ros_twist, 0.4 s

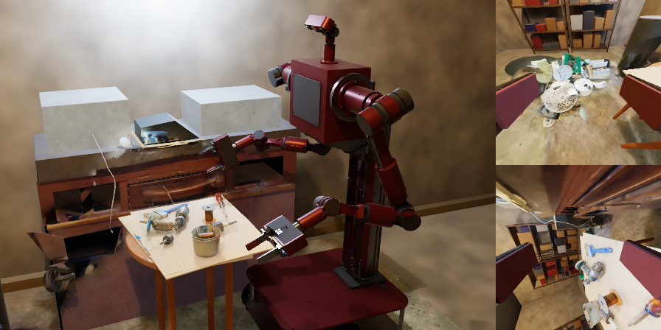R 390 -428 175, 93 -1 -36, -36 1 -93, 92. L 464 434 171, 92 2 -39, 1 -100 -5, 91. Camera 942 1680 950, -32 -88 -34, -94 34 0

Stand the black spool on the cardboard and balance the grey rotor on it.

right_twist: {linear: {x: 0.010, y: 0.057, z: -0.009}, angular: {x: -0.16, y: 0.13, z: 0.24}}
right_gripper: {position: 0.091}
left_twist: {linear: {x: 0.012, y: -0.054, z: -0.007}, angular: {x: -0.01, y: 0.21, z: -0.01}}
left_gripper: {position: 0.091}
